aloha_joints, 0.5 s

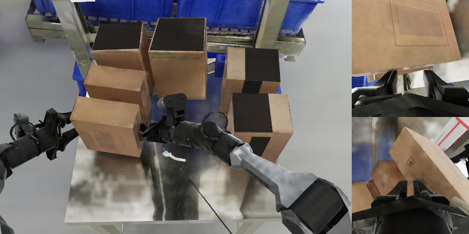R joints 41 110 -77 68 17 -38, 368 99 127, 42 74 -53, -50 67 54, 9. L joints 27 90 -48 -79 56 25, 373 296 136, 69 -56 -46, -38 26 -89, 46. Camera -33 -7 881, 50 4 -87, 1 -100 -3
[0.477, 1.565, -0.838, -1.372, 0.978, 0.428, 0.60, 0.714, 1.921, -1.350, 1.192, 0.299, -0.661, 0.12]

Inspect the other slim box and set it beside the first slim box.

[0.476, 1.569, -0.828, -1.355, 1.102, 0.461, 0.59, 0.694, 1.911, -1.354, 1.150, 0.232, -0.638, 0.13]
